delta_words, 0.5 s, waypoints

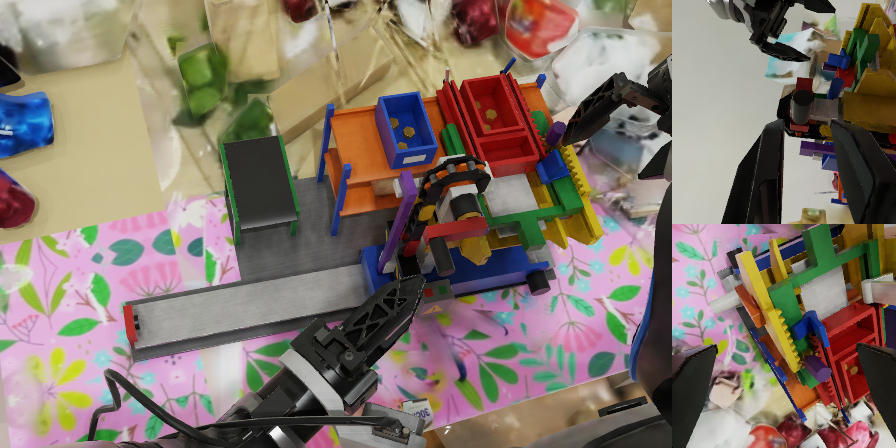R 282 524 341, -36 93 -8, -93 -34 13, 79. L 107 523 209, 71 -12 69, 13 99 4, 26. Camera 715, 9 89 45, 100 -10 0

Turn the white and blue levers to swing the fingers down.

R left 30 up 9 away 3 tipaway 3 ccw 7 tipright 7 open 1 L right 0 tipaway 0 open 2
